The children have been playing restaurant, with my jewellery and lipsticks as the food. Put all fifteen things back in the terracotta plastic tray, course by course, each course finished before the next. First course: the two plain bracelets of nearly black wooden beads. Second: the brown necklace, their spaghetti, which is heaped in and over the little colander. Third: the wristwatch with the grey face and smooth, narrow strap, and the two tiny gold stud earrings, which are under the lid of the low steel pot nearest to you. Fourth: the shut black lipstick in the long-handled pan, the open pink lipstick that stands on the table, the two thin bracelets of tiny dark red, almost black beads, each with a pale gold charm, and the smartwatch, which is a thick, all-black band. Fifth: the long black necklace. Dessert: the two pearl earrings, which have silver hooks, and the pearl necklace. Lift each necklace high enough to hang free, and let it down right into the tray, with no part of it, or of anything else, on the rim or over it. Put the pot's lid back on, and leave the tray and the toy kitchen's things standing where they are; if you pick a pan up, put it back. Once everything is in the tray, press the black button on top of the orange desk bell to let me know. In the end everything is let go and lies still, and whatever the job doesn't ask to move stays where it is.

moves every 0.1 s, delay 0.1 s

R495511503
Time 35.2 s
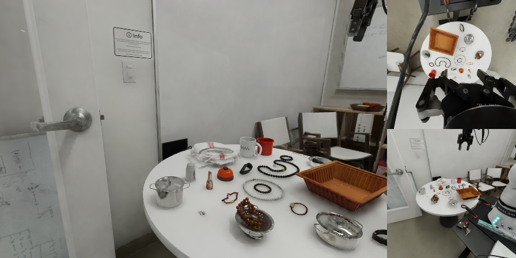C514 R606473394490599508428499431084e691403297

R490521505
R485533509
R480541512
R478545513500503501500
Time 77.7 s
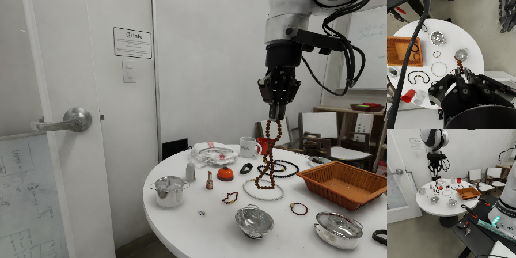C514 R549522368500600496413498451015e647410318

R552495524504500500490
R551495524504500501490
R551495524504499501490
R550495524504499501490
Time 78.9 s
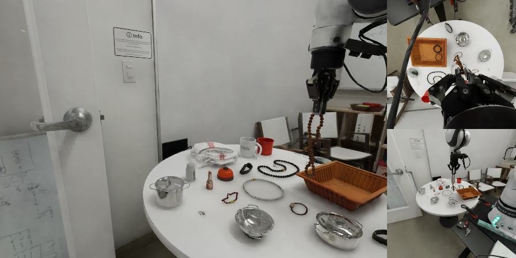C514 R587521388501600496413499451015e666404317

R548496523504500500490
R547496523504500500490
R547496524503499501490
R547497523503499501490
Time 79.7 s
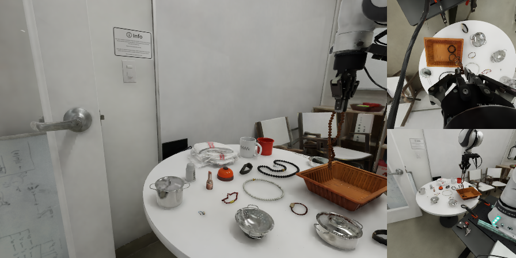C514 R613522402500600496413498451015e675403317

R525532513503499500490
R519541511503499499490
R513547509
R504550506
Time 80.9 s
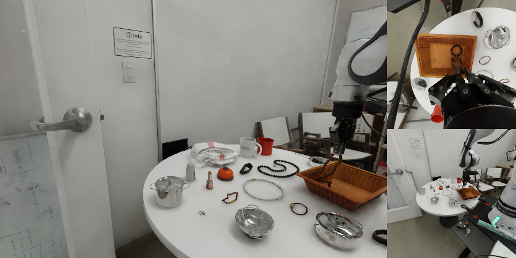C514 R618560402500600497413499450015e655411332

R490547524
R493545524
R496542522
R497536520
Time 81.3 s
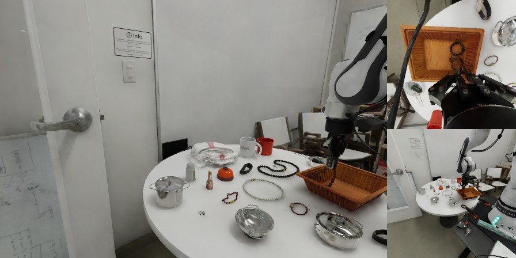C514 R617573405501600497413499450015e646418340

R497524516
R498518514
R498514512
R499513511
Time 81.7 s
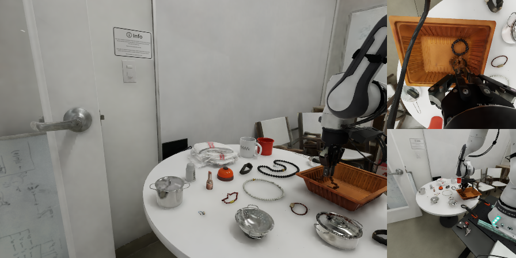C514 R617581407501600497413500450015e642424346

R499512511
R499511511
R499509510
R499510509
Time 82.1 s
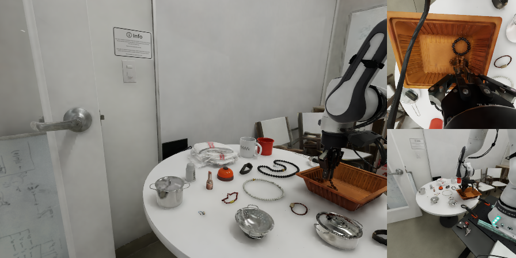C514 R617584408501600498413499450015e641426348

R500513507
R501514506
R501514505
R501513503
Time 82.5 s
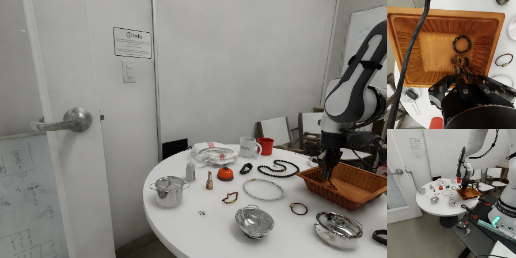C514 R617584410500600499413499450015e642427349

R501513501
R501513500
R501513500500500499515
R501512499500500499515
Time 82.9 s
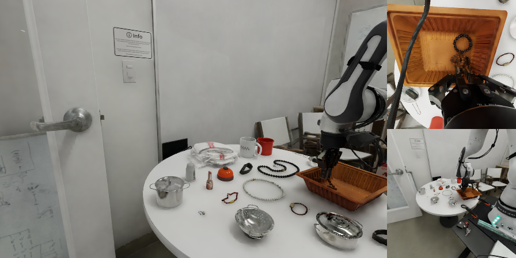C514 R617584410500600499413499450015e642427349

R501512499500500499515
R500510501501501500508
R498504506
R498498507
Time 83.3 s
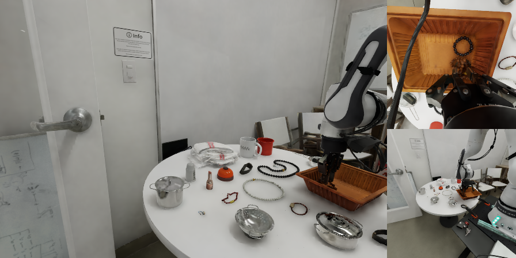C514 R618588408501600498413500450030e640429350

R498495506
R499495504
R499496501
R500497499
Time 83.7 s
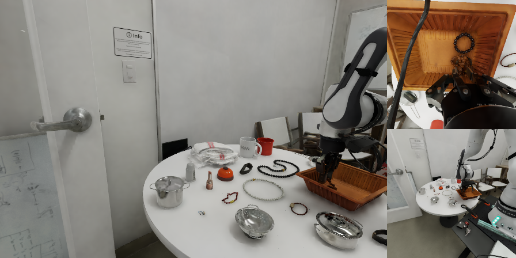C514 R618588411500600499413500451030e640430351

R500497497
R500497497
R500497497
R501497498
R501498497
R502498497
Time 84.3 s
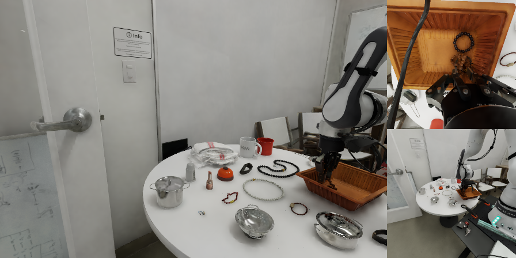C514 R617588411500600500413500451030e640430351

R502499497
R502499497
R501500498
hold
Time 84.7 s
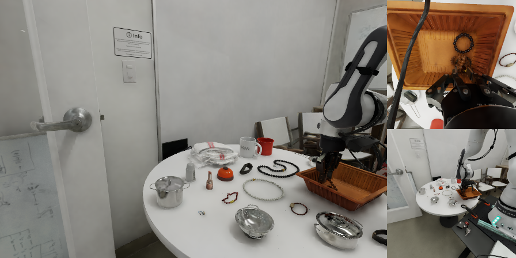C514 R617588410500600500413500451030e640429351

hold
hold
hold
hold
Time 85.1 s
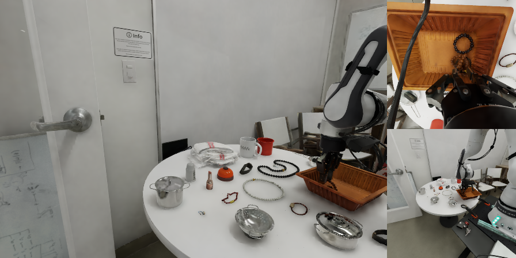C514 R618587410500600499413500451030e641429350

hold
R500490495
R500480488
R501474476500494500500
R502471465500489499500
R505472456500484499500
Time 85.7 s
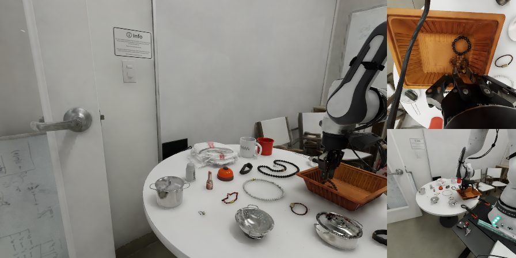C514 R617584407499600500414499449030e642426348

R507475452500481498500
R508479451501479498527
R508481452501478499527
R508484452501478499525
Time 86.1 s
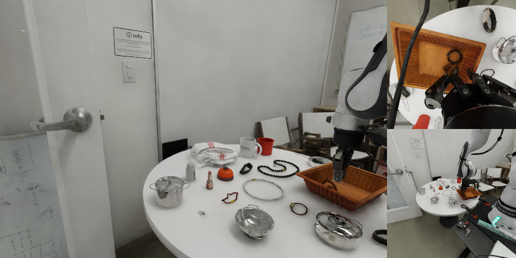C514 R618578393500600498424499435037e646418340

R507486452501477500516
R506488452502477500507
R505490452502477500500
R504492451502478500500
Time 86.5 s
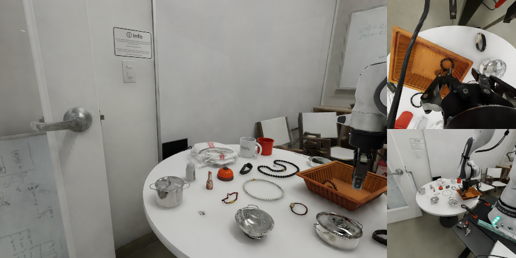C514 R620575379500600498441499420058e650413333

R503494452501478500500
R503497452501478500500
R503500454501477500500
R502500469501484500500
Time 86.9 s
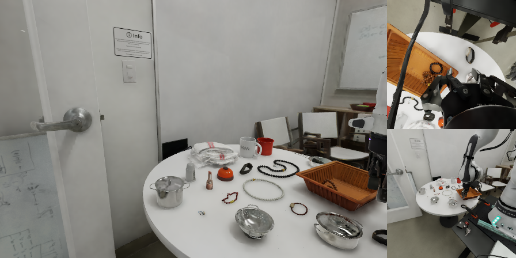C514 R621574366501600498457499410058e653410328

R501507474501488501500
R500512480502490501500
R500516481501492501500
R501515488501495500500
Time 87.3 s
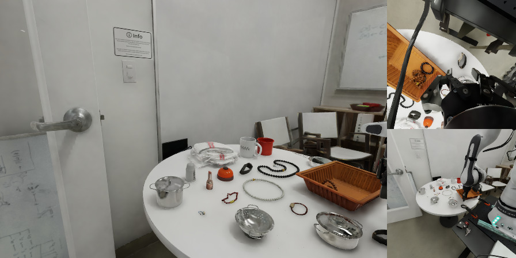C514 R622576355500600499472499404058e652410326

R500518495500497500500
R499519501
R498520503
R497520504
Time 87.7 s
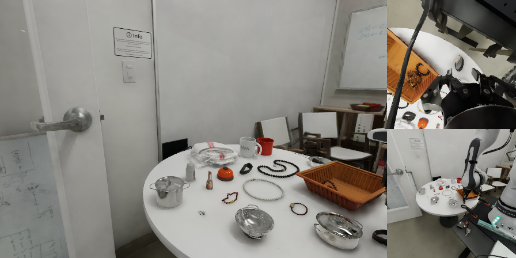C514 R623579351500600500475500403058e649412329

R496519504
R494519505
R493518505
R493518505
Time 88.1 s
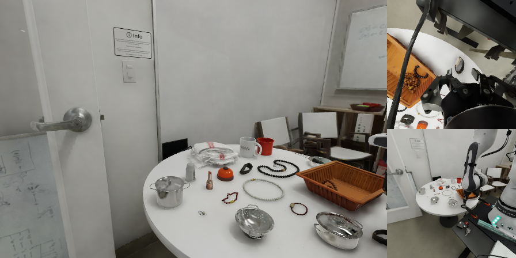C514 R624582351500600500475500403058e646414332

R493515505
R493512505
R493510505
R493508505
